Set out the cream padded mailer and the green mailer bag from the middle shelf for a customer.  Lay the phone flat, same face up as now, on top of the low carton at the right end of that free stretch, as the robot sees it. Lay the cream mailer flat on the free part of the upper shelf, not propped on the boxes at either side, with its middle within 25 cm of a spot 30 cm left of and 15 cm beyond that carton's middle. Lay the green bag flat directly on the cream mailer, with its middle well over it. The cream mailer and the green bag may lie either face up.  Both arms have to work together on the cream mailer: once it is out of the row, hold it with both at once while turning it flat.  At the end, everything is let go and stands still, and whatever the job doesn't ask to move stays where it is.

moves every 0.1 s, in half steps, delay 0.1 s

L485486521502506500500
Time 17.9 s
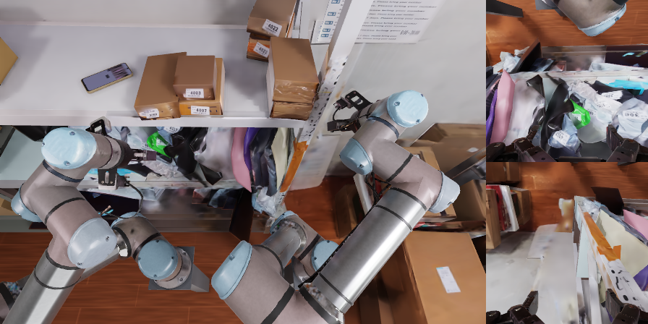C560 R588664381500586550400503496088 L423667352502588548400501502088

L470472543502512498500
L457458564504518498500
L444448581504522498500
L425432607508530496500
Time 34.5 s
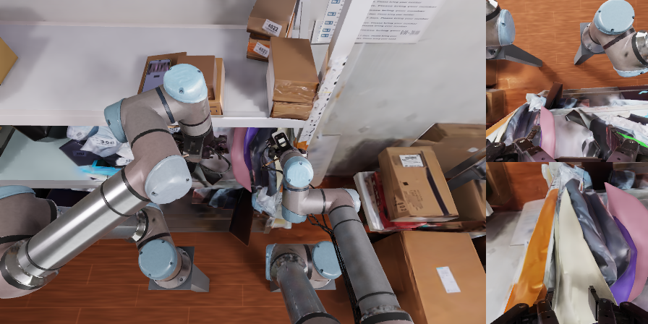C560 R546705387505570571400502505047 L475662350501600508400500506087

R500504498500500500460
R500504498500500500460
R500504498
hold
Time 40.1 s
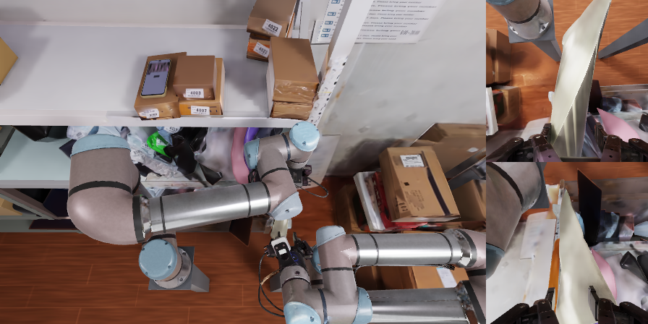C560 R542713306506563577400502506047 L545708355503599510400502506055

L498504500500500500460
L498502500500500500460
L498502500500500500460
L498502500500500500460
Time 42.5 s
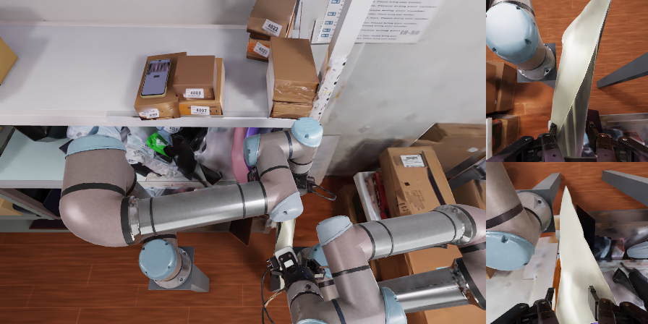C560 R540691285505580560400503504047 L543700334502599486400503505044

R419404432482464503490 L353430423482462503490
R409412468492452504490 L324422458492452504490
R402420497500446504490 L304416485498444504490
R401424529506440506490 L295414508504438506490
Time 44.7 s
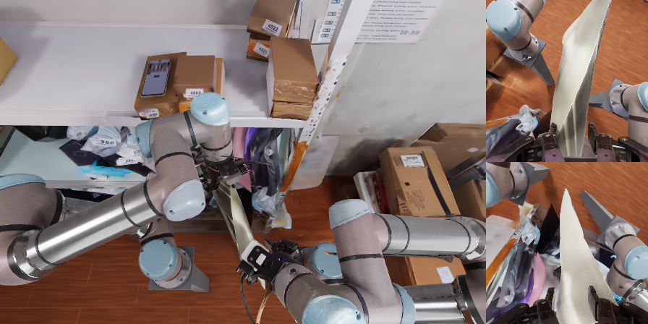C560 R512666287470581550413498451047 L488674329506599486413498450044

R393438603515434513490 L306410535514436511490
R385434607517434513490 L304404531516434511490
R381430609519432515490 L305402525516434511490
R377426608519432515490 L307396519518434511490
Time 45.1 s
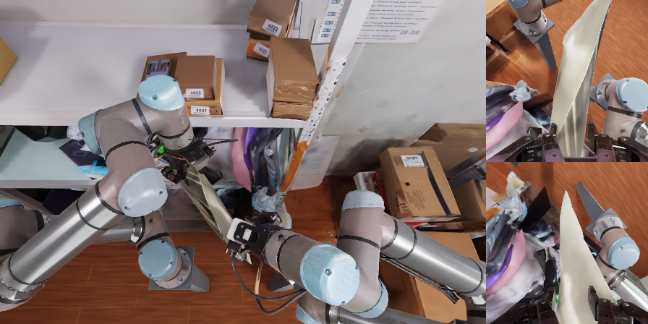C560 R500659299454577544429498429047 L465664334505600493430498429044

R375422608519432515490 L311394513515434513490
R373412606517432515490 L316388505515434513490
R371408604517432515490 L322384502515434513490
R369400600517432513490 L326378494515434513490
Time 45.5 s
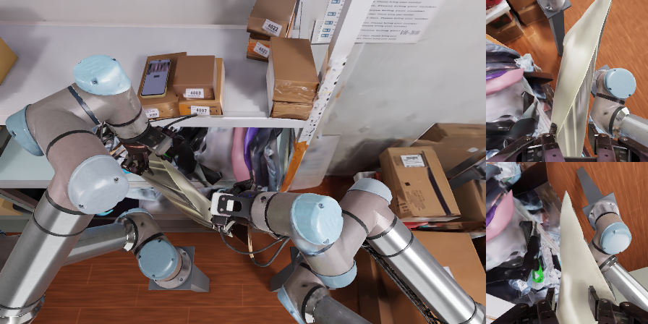C560 R485650312439572534452501412047 L441650336501600500453501412044

R365392598515432513490 L330374488516434511490
R360382592516432511490 L335366480516434509490
R356376585516434511490 L339360472516434509490
R350364575518434509490 L342352463518436507490
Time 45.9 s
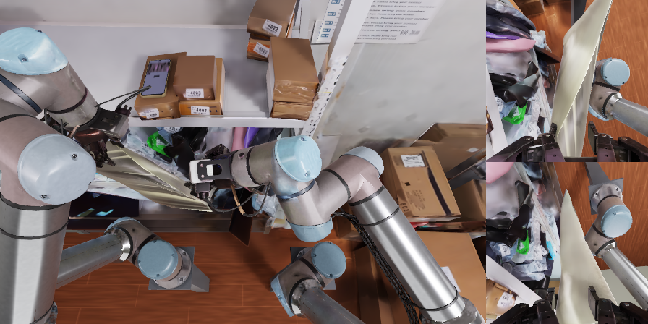C560 R469638324428566520479506403047 L420635334495600507479505402044

R345356567518434507490 L344346453520436505490
R341342551522436503490 L350340443524438503490
R340334539526440501490 L355336433526440503490
R345324521532444501490 L363330426534446502490
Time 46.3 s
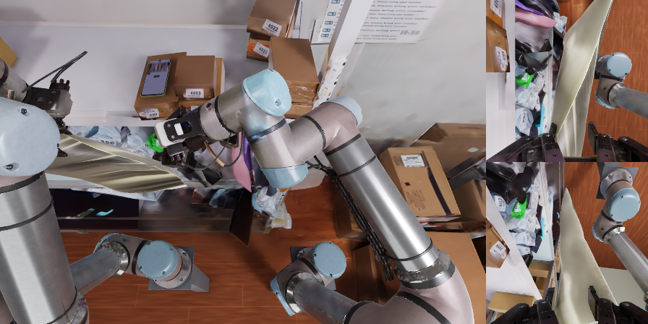C560 R451620332423563505506514401047 L401616329491599513506514401044

R350318507538450502490 L371328422538452502490
R362318494546458502490 L383330424546460504490
R373318484554466505490 L393336427554468507490
R387340485560474507490 L404358445560476509490
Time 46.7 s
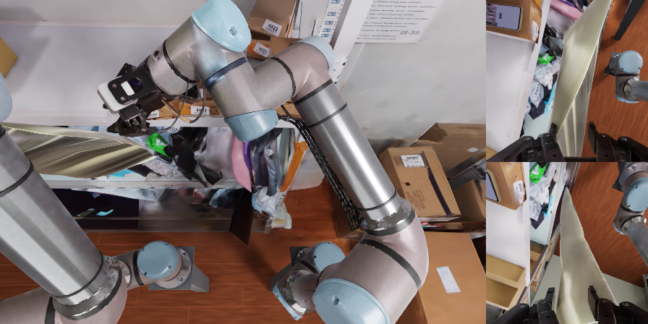C560 R433597335422563498526529408047 L385595319486596526527529408044

R398360487562482509490 L412378464564484511490
R410400504564490511490 L418416496565492513490
R419434518565496513490 L423450522567498517490
R426484547565502513490 L425498563567504517490
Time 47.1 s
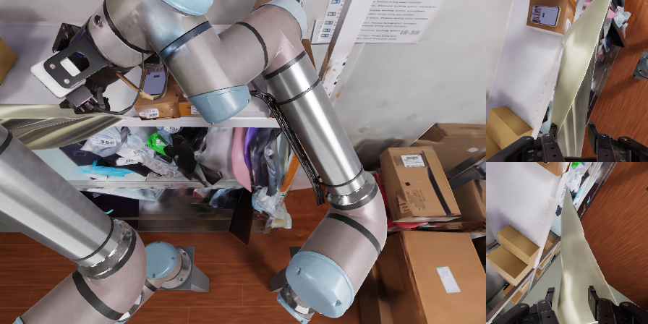C560 R421580334420559507532553421047 L375581314480586547534551421044

R431526567565506515490 L426538591567510519490
R436572589563512515490 L428580623565514519490
R441606603561516515490 L433612645565518519490
R449634612559520517490 L439636657561522519490
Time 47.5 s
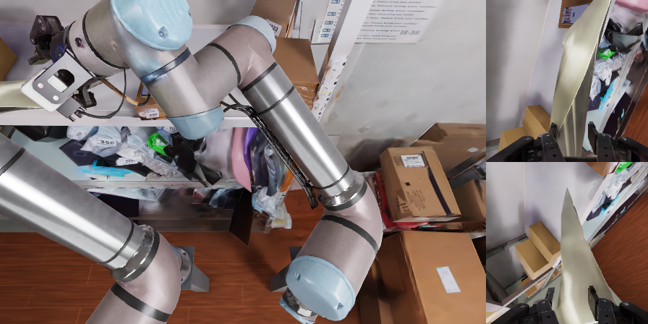C560 R412581343417550525526575439047 L365583324476568570528573438044

R455654614555522517490 L444652666559524519490
R461668612553524516490 L450662666557526521490
R465676608553524516490 L454668666555526521490
R467678601551526516490 L461668658553528518490
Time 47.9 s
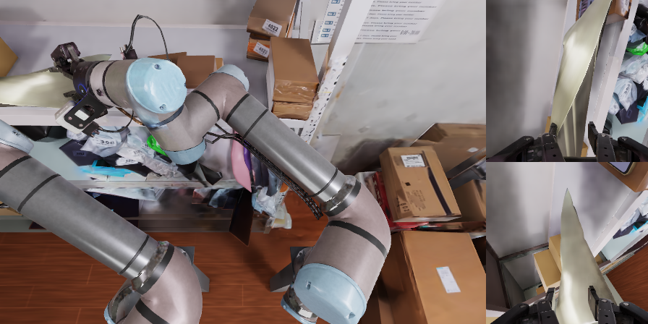C560 R406597357417535543515589458047 L357600344478546586517589457044

R467678597549526516490 L463668652553528518490
R470674587547526514490 L467666643551528514490
R472668579543526512490 L472660633547528512490
R477658571540524508490 L476654619544524510490
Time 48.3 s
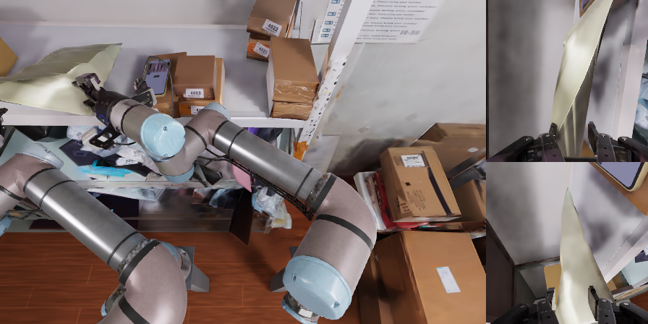C560 R402617370420518558505597477047 L352618362486525596506597476044

R479650563536522506490 L481648607540522508490
R482640553530518503490 L486638589532518507490
R484632547524514503490 L490632576526516505490
R488614533516510503490 L493616556518512503490
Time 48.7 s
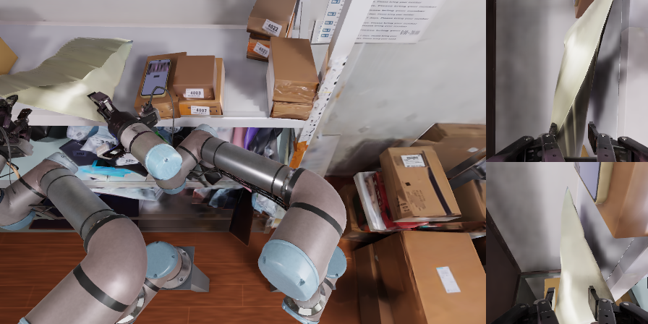C560 R399635378426506567501600493047 L349635376494508600502600492044

R491600524510506502490 L498602540512508503490
R495582514506504500490 L501586526506506502490
R496570508 L501572514
R496550502 L502552508
